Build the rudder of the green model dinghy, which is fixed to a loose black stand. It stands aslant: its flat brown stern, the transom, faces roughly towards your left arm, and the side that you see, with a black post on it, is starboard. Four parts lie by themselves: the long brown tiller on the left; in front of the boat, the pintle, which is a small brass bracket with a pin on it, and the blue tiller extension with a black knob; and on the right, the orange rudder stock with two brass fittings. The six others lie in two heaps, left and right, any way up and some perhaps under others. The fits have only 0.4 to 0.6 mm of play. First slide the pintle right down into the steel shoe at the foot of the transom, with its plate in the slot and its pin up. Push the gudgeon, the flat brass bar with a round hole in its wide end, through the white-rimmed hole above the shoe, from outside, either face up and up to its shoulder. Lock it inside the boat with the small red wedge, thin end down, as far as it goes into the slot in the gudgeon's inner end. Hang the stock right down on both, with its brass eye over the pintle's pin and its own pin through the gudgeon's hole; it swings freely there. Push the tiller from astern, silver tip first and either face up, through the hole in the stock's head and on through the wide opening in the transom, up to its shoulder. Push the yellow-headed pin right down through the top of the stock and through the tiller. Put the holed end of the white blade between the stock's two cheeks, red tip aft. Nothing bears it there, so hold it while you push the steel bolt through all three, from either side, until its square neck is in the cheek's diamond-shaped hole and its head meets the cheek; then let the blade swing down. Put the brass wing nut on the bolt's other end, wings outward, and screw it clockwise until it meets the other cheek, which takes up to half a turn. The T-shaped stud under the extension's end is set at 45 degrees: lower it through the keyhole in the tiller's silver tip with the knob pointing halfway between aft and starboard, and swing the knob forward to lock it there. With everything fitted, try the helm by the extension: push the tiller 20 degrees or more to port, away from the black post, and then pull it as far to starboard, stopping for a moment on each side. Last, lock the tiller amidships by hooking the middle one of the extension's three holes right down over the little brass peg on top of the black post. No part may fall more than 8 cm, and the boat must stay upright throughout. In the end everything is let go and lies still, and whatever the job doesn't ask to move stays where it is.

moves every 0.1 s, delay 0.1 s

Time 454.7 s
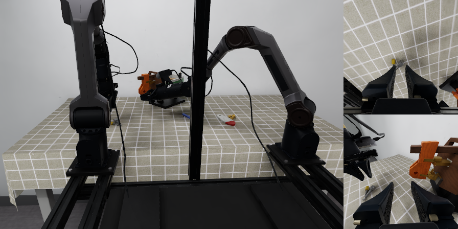C521 R472569480418530549552501586041 L439578461506600507525492597022

L496512479490497500500
L497509480491498500500
L497508481491499500500
L497508481492500499500
L497508481492500499500
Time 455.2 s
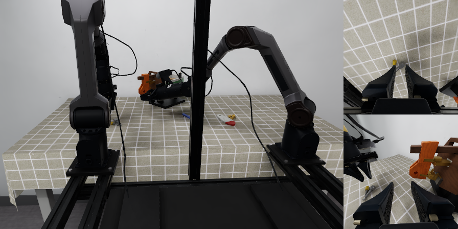C521 R472569480418530549552501586041 L438580460505600505521494598022

L498506483493500499500
L499504488495500500500
L500502492497500500500
L500501496
hold
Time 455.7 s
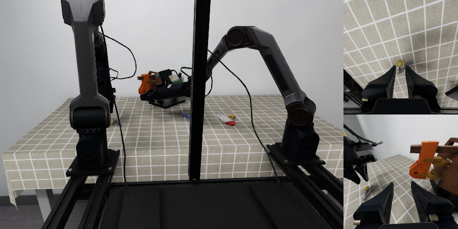C521 R472569480418530549552501586041 L437581456505600499521499598022

hold
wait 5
L501505501499503496500
L501511501498505492500
L502516502497507489500
L504516504498506489500
